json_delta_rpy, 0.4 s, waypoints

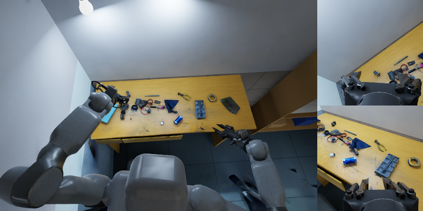R 413 -383 193, 58 44 -69, 63 -78 3, 36. L 507 199 407, 67 -7 -74, -42 -86 -29, 89. Camera 29 -40 1289, 42 2 -91, 7 -100 0

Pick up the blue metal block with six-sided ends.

{"right": {"position": {"x": 1.2, "y": 45.9, "z": -26.8}, "rotation": {"roll": -3.7, "pitch": 3.9, "yaw": 11.0}, "grip": 0.40}, "left": {"position": {"x": 26.0, "y": -106.8, "z": -115.7}, "rotation": {"roll": 2.6, "pitch": 4.4, "yaw": -7.0}}}
